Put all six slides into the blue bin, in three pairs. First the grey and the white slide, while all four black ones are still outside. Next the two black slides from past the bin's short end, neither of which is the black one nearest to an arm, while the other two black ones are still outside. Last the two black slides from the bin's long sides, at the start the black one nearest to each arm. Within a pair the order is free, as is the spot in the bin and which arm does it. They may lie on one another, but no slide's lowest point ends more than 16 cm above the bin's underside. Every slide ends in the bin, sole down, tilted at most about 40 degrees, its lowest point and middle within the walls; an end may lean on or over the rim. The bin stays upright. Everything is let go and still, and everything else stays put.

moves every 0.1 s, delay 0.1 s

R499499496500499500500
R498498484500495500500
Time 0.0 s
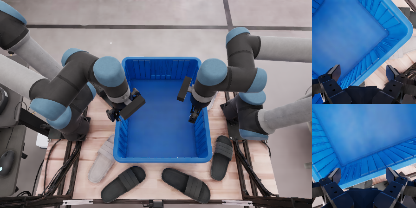C566 R545686324502600498538501593085 L475679321504600498428502431085

R497497466500490500500
R498496448501485500500
R501496432501481500500
R508496419501478501500
R517498411500477501500
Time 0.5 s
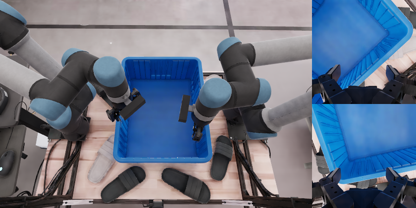C566 R544684304502600499518500598085 L475679321504600498428502431085

R527499407500477501500
R535501409500477500500
R541502416501479500500
R542504429501482500500
R537504445501486500500
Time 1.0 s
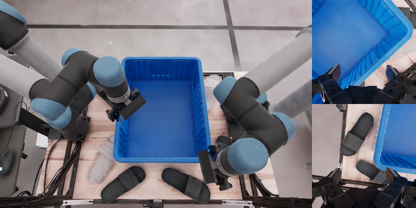C566 R558684264500600500483500599085 L475679321504600498428502431085

R525503466500491500500
R512502485500496500500
R504502497
hold
hold
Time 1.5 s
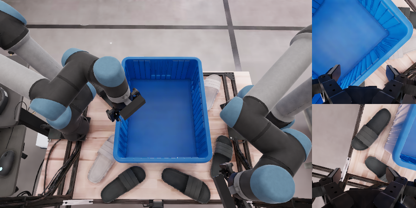C566 R566684252500600500472500596085 L475679321504600498428502431085

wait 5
L502499500
L509496499500499501500
L519491497499498501500
L531487496499497502500
L542484496498496502500
L553484498498495503500
L563487501497495504500
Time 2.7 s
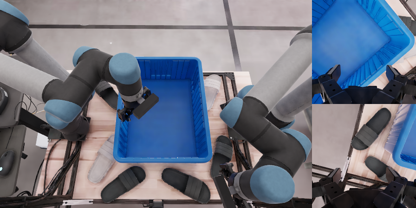C566 R567685252500600500472500596085 L488674319502600497430499428085

L573491505497494504500
L582497510497494504500
L589505518496493504500
L594515527496493505500
L596525537495492504500
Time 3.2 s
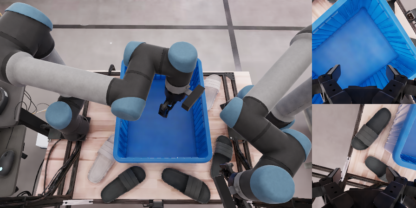C566 R567685252500600500472500596085 L524672323497600492438492422085

L594535546495492504500
L591545555495491503500
L585554563495492503500
L576562570494492503500
L566568575494492503500
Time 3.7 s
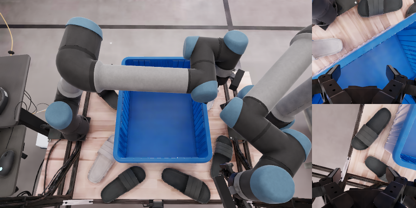C566 R567685252500600500472500596085 L566690346494598483449483416085

L555572576494492502500
L544573575495493501500
L533571571495494501500
L523566565496494501500
L515559557496495501500
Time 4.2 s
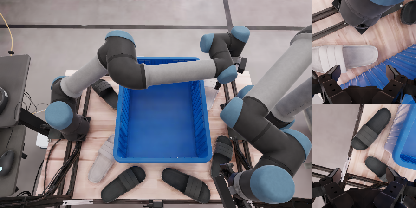C566 R567685252500600500472500596085 L589721380495596474459474413085

L508550547497496501500
L504538535498497501500
L501524522
L500512510
L499505503
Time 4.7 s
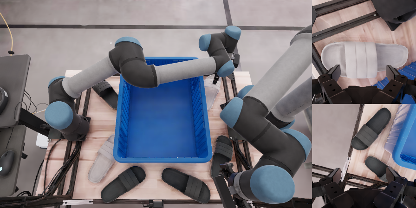C566 R567685252500600500472500596085 L592738396496596471463471412085

L499503501
L499502501
L499502501
L498503501
L499502501
hold
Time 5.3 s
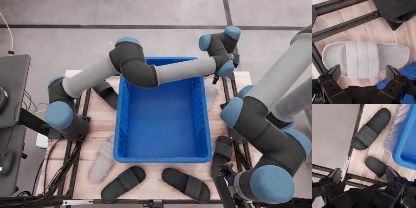C566 R567685252500600500472500596085 L592739397495596471463471412085

hold
hold
hold
L496504501499499499500
L493507501499498499500
L494510499
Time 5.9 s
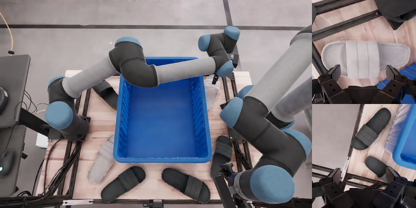C566 R567685252500600500472500596085 L591741397496595470464471411085

L498510497
L500512495
L500512494
L501512493
L501511493
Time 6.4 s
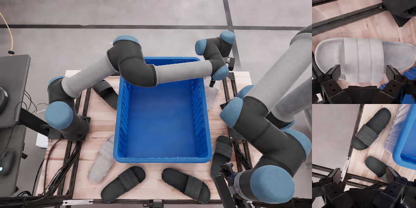C566 R567685252500600500472500596085 L590747396496595470465470411085

L501509493
L501505494
L501500496
L502498497
L502498497
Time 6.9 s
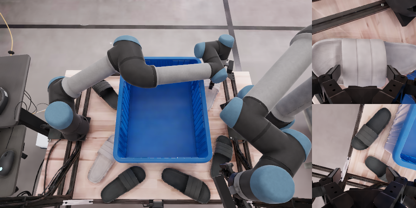C566 R567685252500600500472500596085 L590751395496595470465470411085

L502497497
L501498497
L501498498500500500460
L501498499500500500460
L501498499500500500460
L500500499500500500468
L500500499500500500468
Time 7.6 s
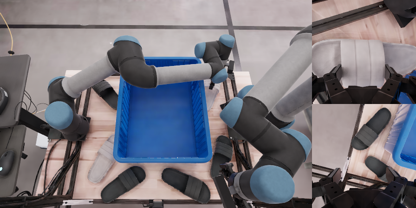C566 R567685252500600500472500596085 L590751394496595470465470411074

L500500500500500500468
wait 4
L500494500
L500488500
L499466495501497499490
L499448490501493498490
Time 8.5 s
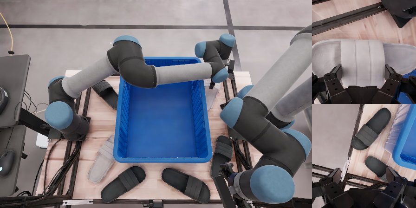C566 R567685252500600500472500596085 L590748394496595470465470411074

L497435484502489498490
L496435481502488497490
L492436478502487497490
L490437478501486496490
L487439478501486496490
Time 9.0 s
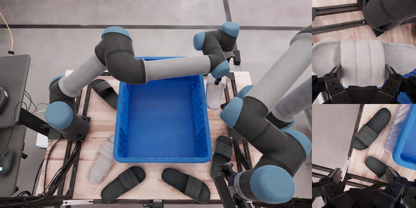C566 R567685252500600500472500596085 L588721386505596472480474406073

L485440477501487496490
L481440477501487496490
L479441477501487496490
L477442477501488496490
L475443477500489496490
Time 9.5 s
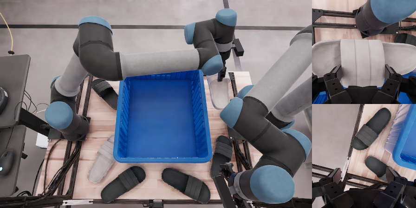C566 R567685252500600500472500596085 L580694375516596476499475403073

L472444478500489496490
L470445478499489496490
L468447478499490496490
L466448479499491496490
L463450480499491496490
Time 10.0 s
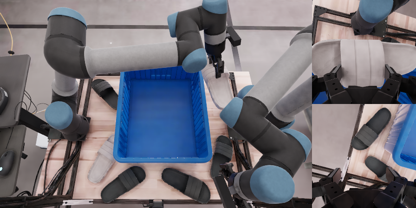C566 R567685252500600500472500596085 L567670365525594478514474404073

L462450480499492496490
L460452480498493496490
L458453481498494496490
L455456482498494496490
L454457482498494496490
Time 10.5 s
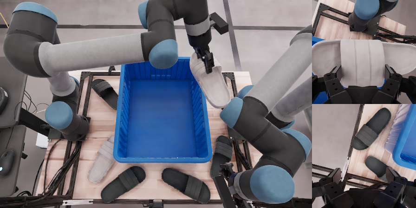C566 R567685252500600500472500596085 L549648356534592479523470407073

L453459482498495496490
L452460483498496496490
L450462484497497496490
L448463484497498497490
L466477490498499498490
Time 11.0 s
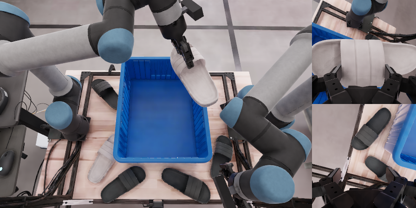C566 R567685252500600500472500596085 L527629348541589478527465410073

L485490496
hold
hold
hold
L502509504501500501490
L507533513502502502490
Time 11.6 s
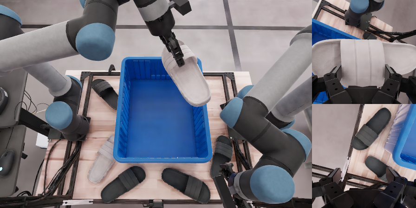C566 R567685252500600500472500596085 L521625346542588477527464411073

L512568527504505505490
L510604541505508507490
L501630551505511509490
L484648557504513510490
L485598537502508507490
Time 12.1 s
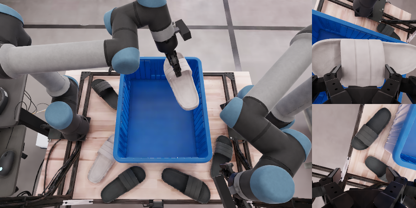C566 R567685252500600500472500596085 L524665361531593479520472406073

L470600535501508507490
L453612535500510507490
L457598531500509506490
L450586523499509506490
L440585518498509506490
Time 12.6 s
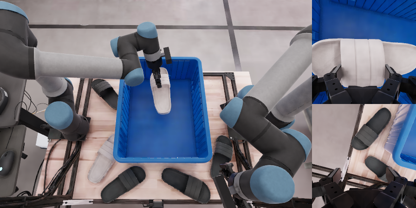C566 R567685252500600500472500596085 L508712376517596476508475404073

L420602518496511507490
L434573509496507504490
L457544503497504502490
L480519501
L495505500
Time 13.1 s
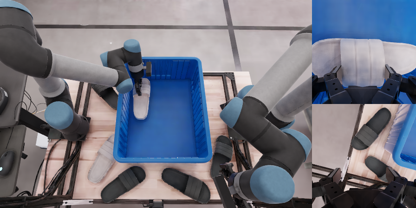C566 R567685252500600500472500596085 L481744381507595471499471404073

hold
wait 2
L497506501
L495512501500499501490
L494514501
L497508501
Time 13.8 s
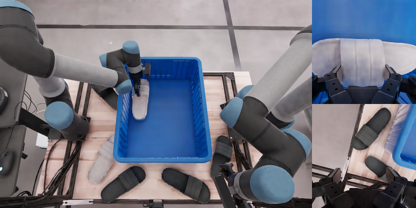C566 R567685252500600500472500596085 L480747381507595471499471404073

L499503501
L500501501500500500514
L499501501500500500512
L499501501500500500512
L499500500500499500506
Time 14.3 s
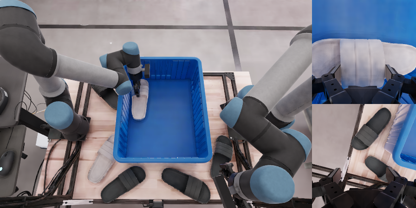C566 R567685252500600500472500596085 L479748382507595471499471404082

L500500500
hold
hold
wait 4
L500485502
L499470504
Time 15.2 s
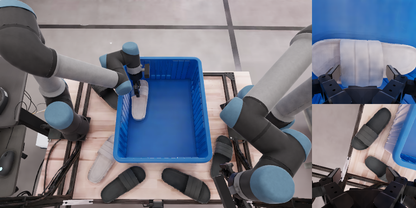C566 R567685252500600500472500596085 L479748382507595471500471404085

L497451503501499499500
L495443501501497498500
L491437501502494498500
L488438502502493498500
L484439503502491498500
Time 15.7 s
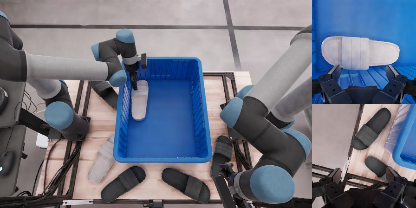C566 R567685252500600500472500596085 L477726382510596472504472404085

L482439505502490499500
L479440508503489501500
L478441510503489502500
L476443513504489504500
L476443515504489505500
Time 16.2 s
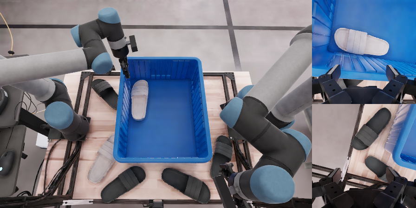C566 R567685252500600500472500596085 L468699385513597478520475405085

L474445519504488508500
L473446521504488509500
L472448524504488511500
L471449526504489513500
L471452529503488515500
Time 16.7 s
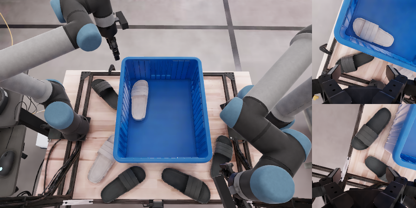C566 R567685252500600500472500596085 L456674394503599485540485409085

L471453531503488517500
L482472520502493511500
L492488509501497505500
hold
hold
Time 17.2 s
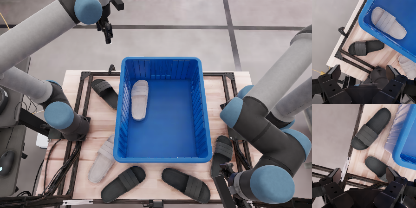C566 R567685252500600500472500596085 L447660403488599488552496415085

hold
hold
R490499497499502500500
R465500492498505499500
R426501486495511499500
R387505487493516498500
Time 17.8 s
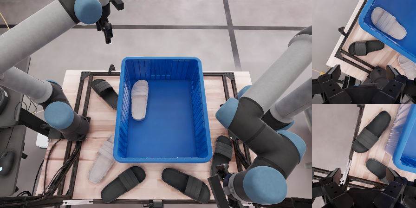C566 R559685250501600498476502597085 L447660403488598488552496415085

R355510496491520499500
R399509502494513499500
R389514515493514500500
R368522532491517500500
R384520531493515500500
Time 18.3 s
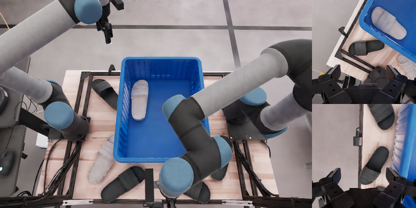C566 R507689250501599487500513599085 L447660403488598488552496415085

R390524544493514501500
R387529559493515501500
R401526553494513501500
R422524553495511501500
R435522550496509502500
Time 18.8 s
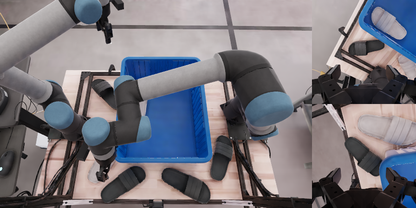C566 R457701271495597476522524594085 L447660403488598488552496415085

R436522552496509502500
R472510525498504501500
R492502507
R498500502
R499500502
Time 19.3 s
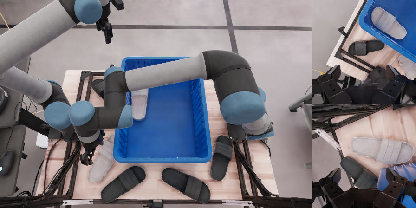C566 R439707285492596473530528591085 L447660403488598488552496415085

R499500502
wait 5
R498535518497506492500
R499597551490517479500
R499588547491516481500
R504578542491515483500
R503532517496507492500
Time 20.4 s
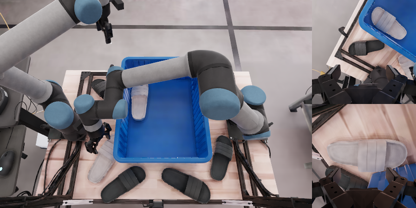C566 R439732298505593464549529582085 L447660403488598488552496415085

R503524513497505494500
hold
hold
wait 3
R502505496
R503510493501499500500
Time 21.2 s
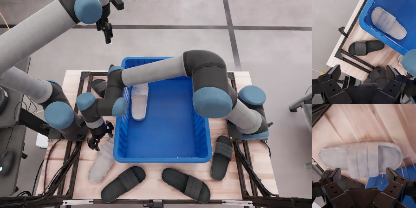C566 R439739302508592461555528579085 L447660403488598488552496415085

R503511493
R502512493
R502514493
R502517492
R503517492
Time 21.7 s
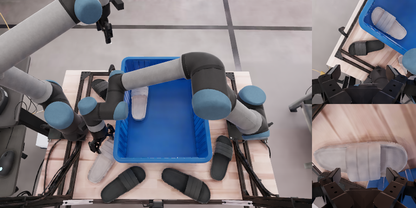C566 R440744300508592462554528579085 L447660403488598488552496415085

R502517492
R502517492
R502515493
R502510495
R501505497
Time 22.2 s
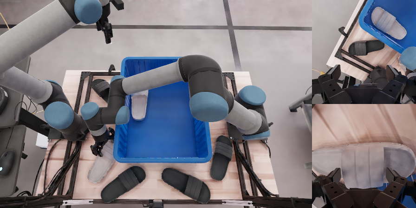C566 R441750297508592462554528579085 L447660403488598488552496415085

R501502498
R501501498
R501501498
R500501498
R500501498500500500460
R500500499500500500460
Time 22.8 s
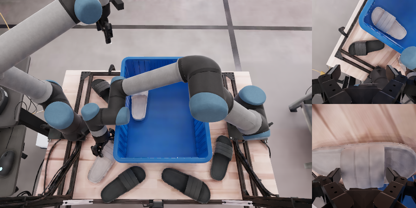C566 R441751297509592462554527579084 L447660403488598488552496415085

R500500500500500500460
R500500500500500500468
R500500500500500500469
R500500500500500500469
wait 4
R500494500
R500488500
R495466502499494502490
